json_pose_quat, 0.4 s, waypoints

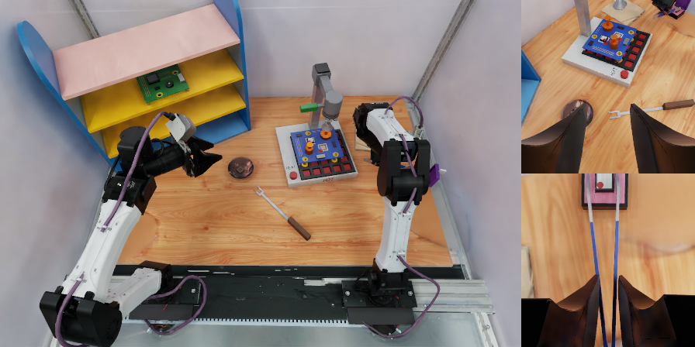R 396 -393 79, -12 -73 -68, -98 18 -2, 19. L 284 144 318, 57 -80 -18, -82 -58 1, 42. Camera -180 -12 966, 52 4 -85, 2 -100 -4
{"right": {"position": [0.396, -0.393, 0.079], "rotation": [0.303, 0.582, -0.706, 0.266], "gripper": 0.019}, "left": {"position": [0.284, 0.144, 0.318], "rotation": [0.298, 0.682, -0.351, 0.568], "gripper": 0.042}}

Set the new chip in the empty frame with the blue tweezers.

{"right": {"position": [0.395, -0.393, 0.071], "rotation": [0.309, 0.584, -0.704, 0.261], "gripper": 0.016}, "left": {"position": [0.285, 0.144, 0.318], "rotation": [0.297, 0.682, -0.351, 0.569]}}
